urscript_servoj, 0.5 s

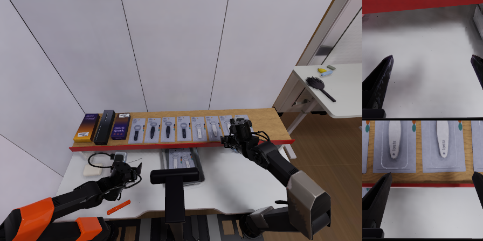R joints 22 79 -72 34 -17 16, 311 -257 210, 74 -1 -67, -2 -100 0, 92. L joints -52 68 -36 8 38 -27, 238 208 139, 81 -9 -58, -10 -99 0, 92. Camera -106 -14 840, 64 -2 -77, -5 -100 -1
servoj([0.3886, 1.3819, -1.2532, 0.5994, -0.2993, 0.2830]) # right
rq_move(3) # right
servoj([-0.9086, 1.1845, -0.6353, 0.1427, 0.6615, -0.4666]) # left
rq_move(4) # left

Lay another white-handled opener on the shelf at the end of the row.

servoj([0.7929, 1.4042, -1.1691, 0.5818, -0.5638, 0.5344]) # right
rq_move(0) # right
rq_move(1) # left
